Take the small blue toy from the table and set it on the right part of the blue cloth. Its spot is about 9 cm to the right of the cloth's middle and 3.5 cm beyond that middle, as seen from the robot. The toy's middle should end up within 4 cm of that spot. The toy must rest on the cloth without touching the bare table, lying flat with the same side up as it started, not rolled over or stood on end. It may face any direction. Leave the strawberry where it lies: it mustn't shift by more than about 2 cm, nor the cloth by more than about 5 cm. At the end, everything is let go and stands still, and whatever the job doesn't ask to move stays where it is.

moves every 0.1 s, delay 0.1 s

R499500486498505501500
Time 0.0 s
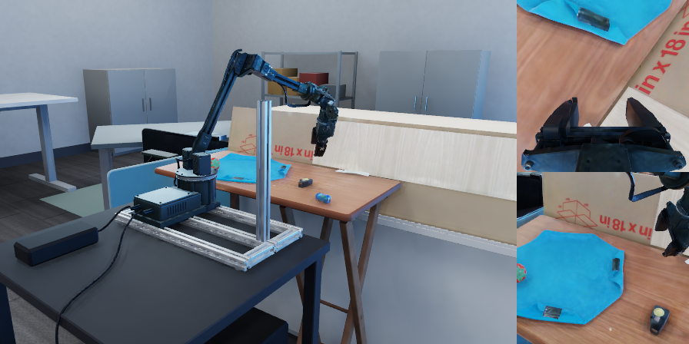C515 R542567559492590543495457590050

R497501473495510502500
R498500463494513502500
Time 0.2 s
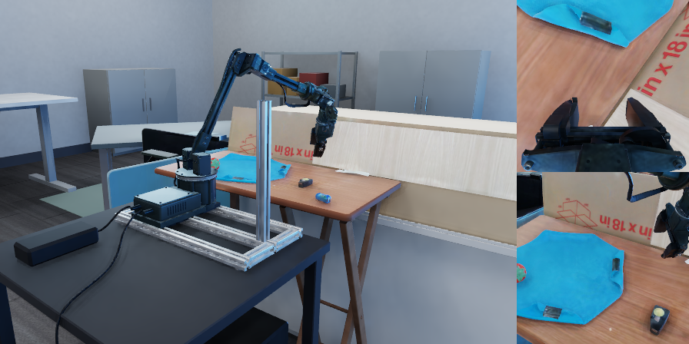C515 R540567555492591540500460592050

R501498462494514501500
R501498471496511500500
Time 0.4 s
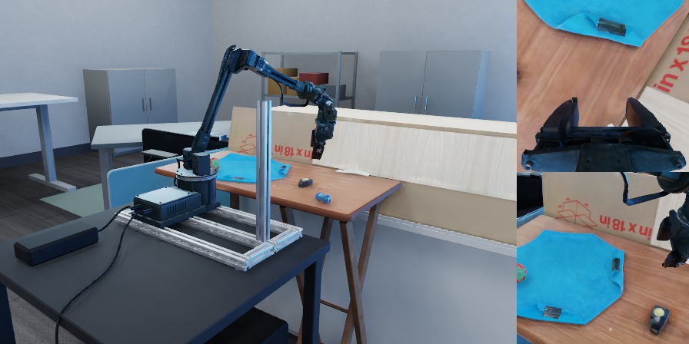C515 R540567548494593536510464593050

R501499472496511500500
R499500466494513501500
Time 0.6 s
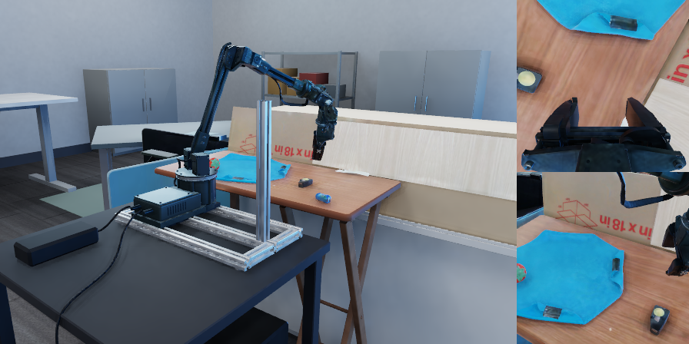C515 R540567542496594534516467593050

R500500472496511501500
R501499472496511501500
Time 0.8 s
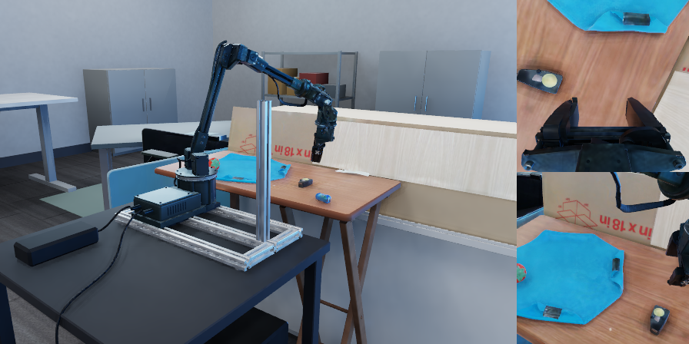C515 R540567536498595531524470592050

R500500466494513501500
R499501472496511501500
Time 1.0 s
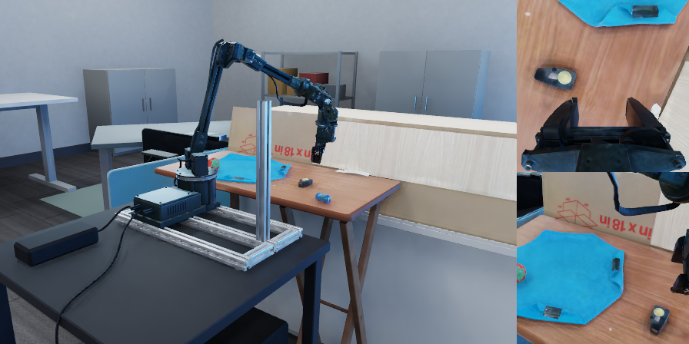C515 R539567530499596527532475591050

R500499471496511500500
R499501466494513501500
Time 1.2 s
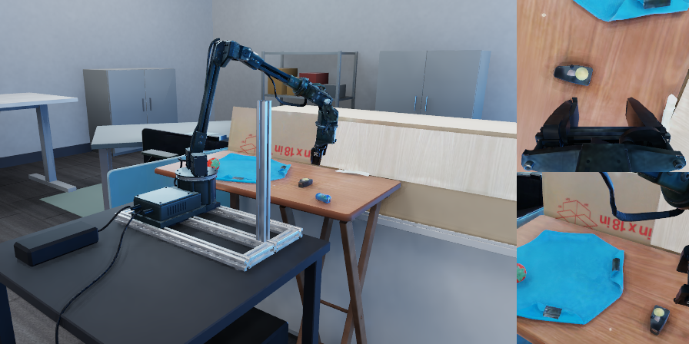C515 R539567525500597524539478589050

R500500472496511501500
R500500470496511501500
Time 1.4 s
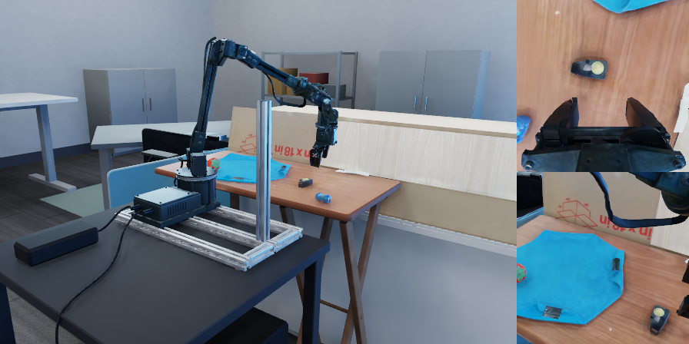C515 R539566519501598521546481586050

R498502465494513502500
R498502471495511501500
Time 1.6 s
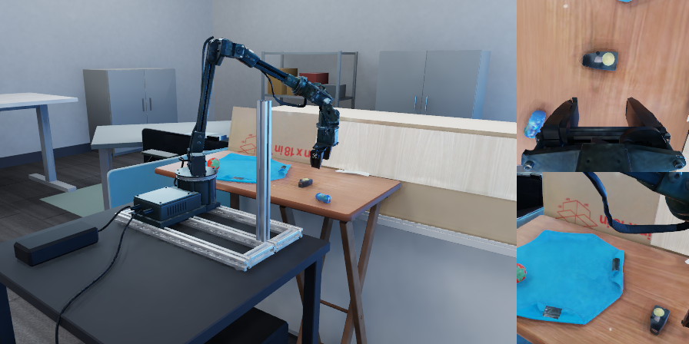C515 R539567513502599517554485583050

R499502470496512501500
R498504467495513502500
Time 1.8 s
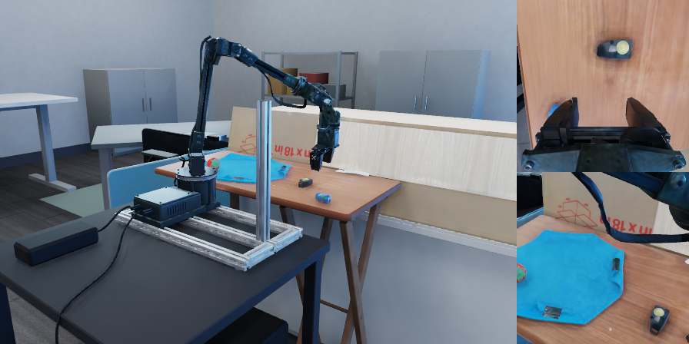C515 R539567508502599514560487579050

R499504471495511502500
R498505475496510502500
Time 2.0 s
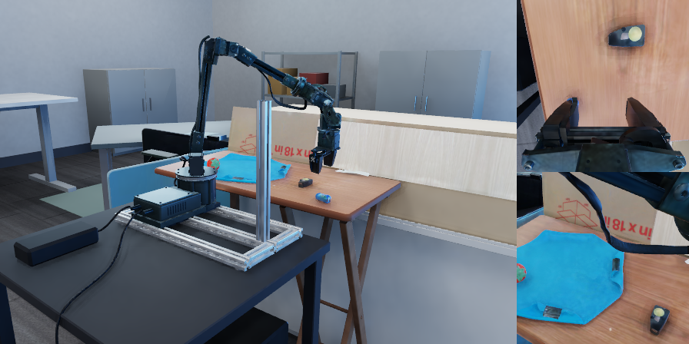C515 R539567501503599510566491574050

R498505478497509501500
R497506480497508501500
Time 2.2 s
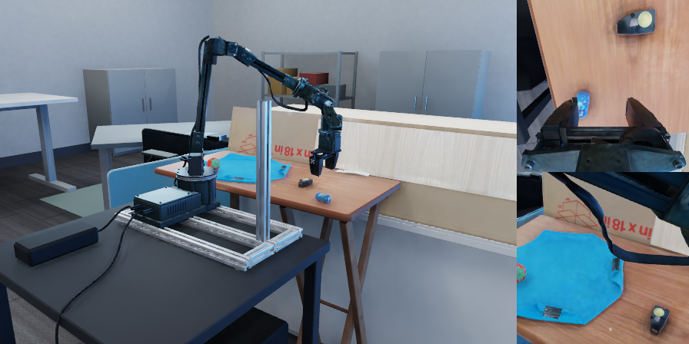C515 R538568497502600508571493570050

R498505482497507501500
R499504487498505501500
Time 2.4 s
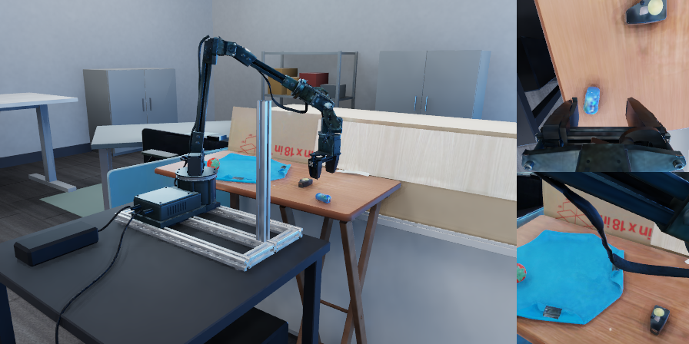C515 R537569494501600506574495567050

R500506491498504501500
R499507493497504501500
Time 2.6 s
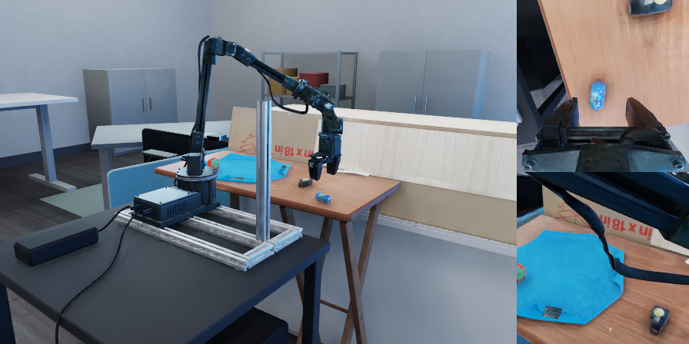C515 R538569492501600504576496565050

R499508494498505501500
R499509495498504501500
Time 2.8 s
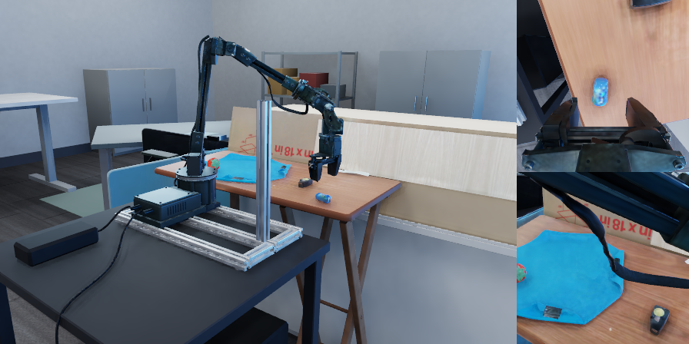C515 R538569491502600503578497562050

R499510495498504501500
R498509496498503502500
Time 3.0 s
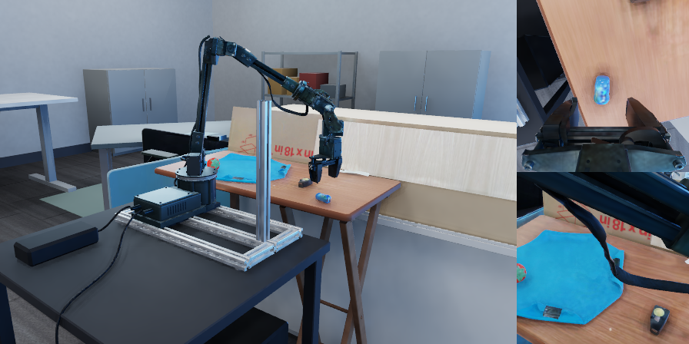C515 R538571489502600501580498559050

R498507498
R499505500
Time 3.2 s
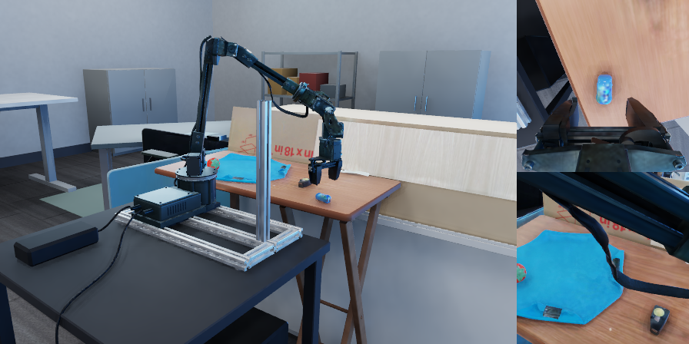C515 R538571489501600500581499558050

R499504500
R499504501
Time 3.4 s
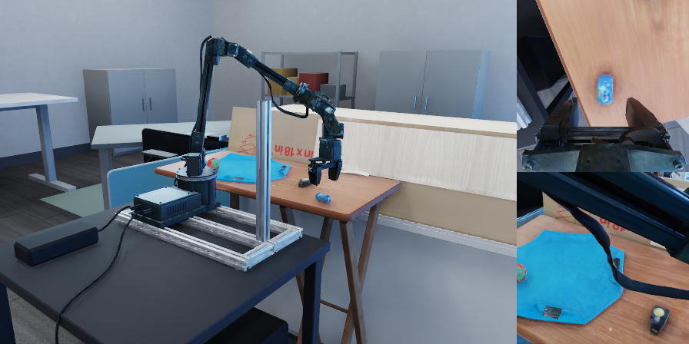C515 R537572489501600500581499558050

R499504501
R499503500
R499502500
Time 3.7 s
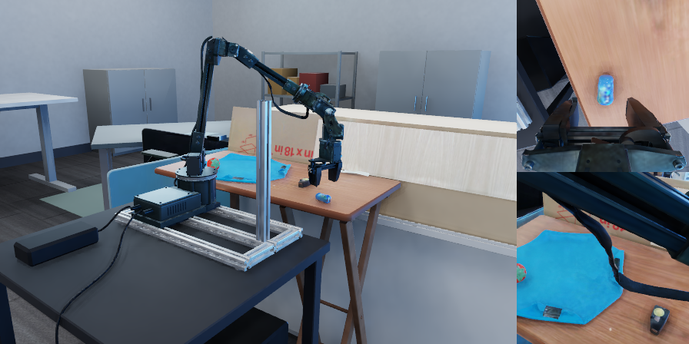C515 R537572489500600500581500558050

hold
hold
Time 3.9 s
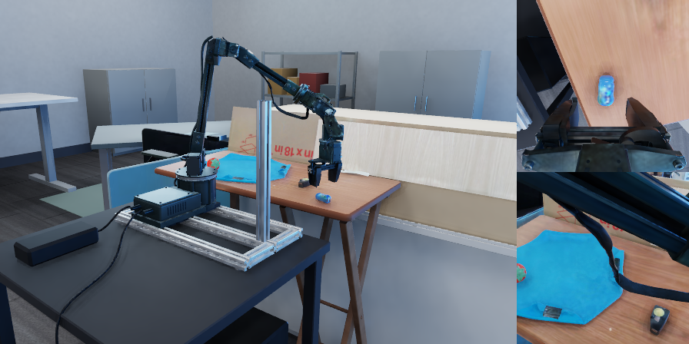C515 R537572489500600500581500558050

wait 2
R500511503
R500522505
R498524505
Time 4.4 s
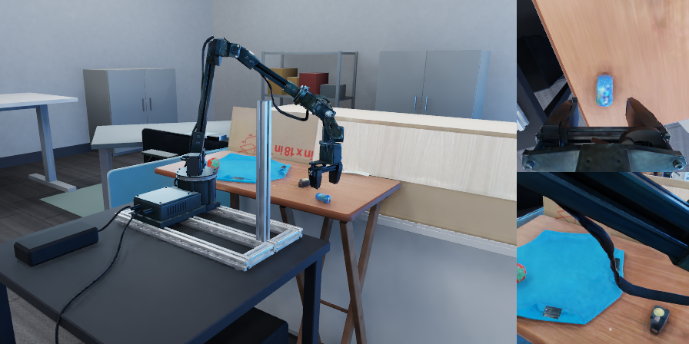C515 R538576489502600500582499557050

R498521503
R499513502
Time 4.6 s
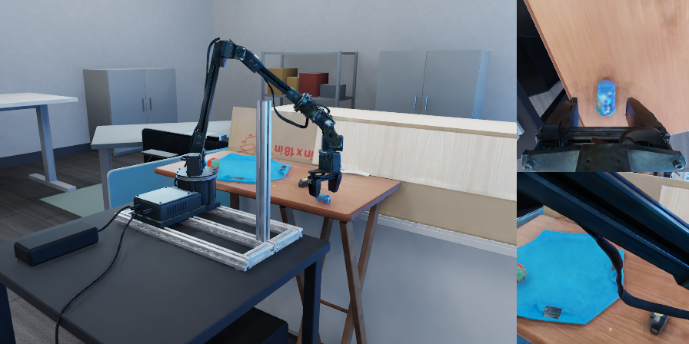C515 R538580489501600500582499557050

R499509502
R499504502501500500460
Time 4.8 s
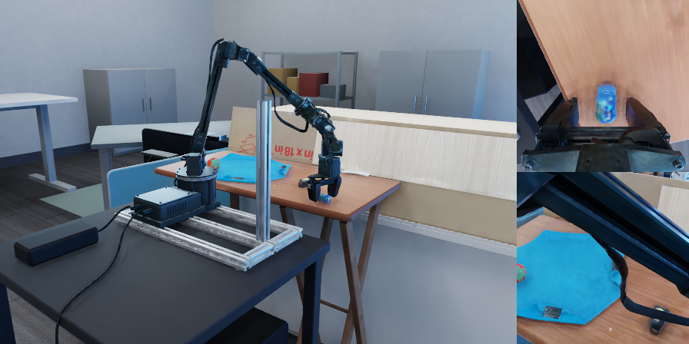C515 R538582489501600500582500557050

R499502502500500500460
R500500501500499500464
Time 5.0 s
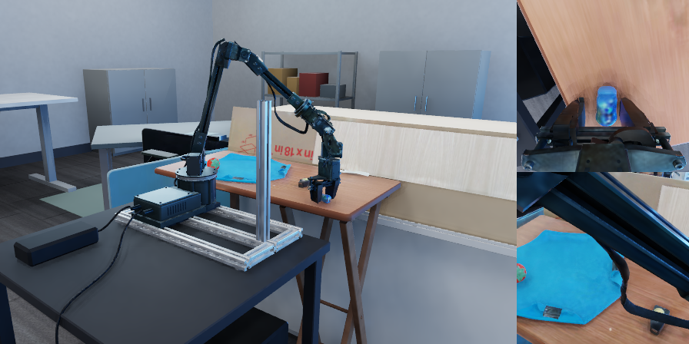C515 R537583489500600500582500557022

R501499502501499500479
R500500502500500500479
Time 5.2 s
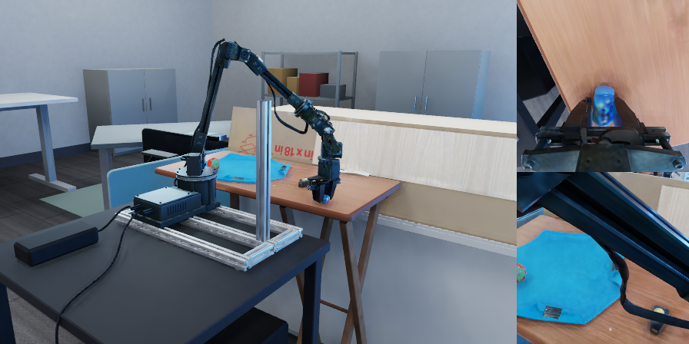C515 R537583489500600500582500557021

R500500501500500500479
R501491501
R500484501
R497471506
